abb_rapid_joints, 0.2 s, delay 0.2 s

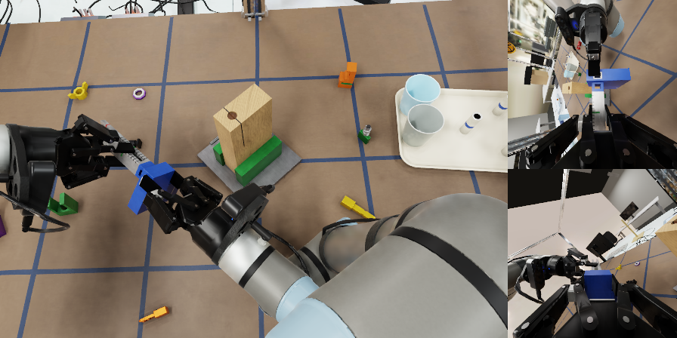R joints 125 -48 122 -258 -77 46, 421 157 239, 68 73 6, 55 -45 -71, 53. L joints -65 -79 -128 -66 41 -190, 464 216 242, 27 -71 -65, -47 49 -73, 25. Camera 170 -22 809, 41 3 -91, -2 -100 -4
T_ROB_R: MoveAbsJ [125.5,-48.0,122.1,-257.8,-77.1,45.7], vmax, fine, tool0;
T_ROB_R: g_MoveTo 53.4;
T_ROB_L: MoveAbsJ [-65.1,-79.0,-128.4,-66.1,41.3,-190.0], vmax, fine, tool0;
T_ROB_L: g_MoveTo 25.1;

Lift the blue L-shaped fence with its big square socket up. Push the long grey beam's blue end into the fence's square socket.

T_ROB_R: MoveAbsJ [125.5,-48.0,122.1,-257.7,-77.1,45.7], vmax, fine, tool0;
T_ROB_R: g_MoveTo 13.3;
T_ROB_L: MoveAbsJ [-66.3,-78.5,-128.2,-65.8,43.0,-191.2], vmax, fine, tool0;
T_ROB_L: g_MoveTo 0.0;
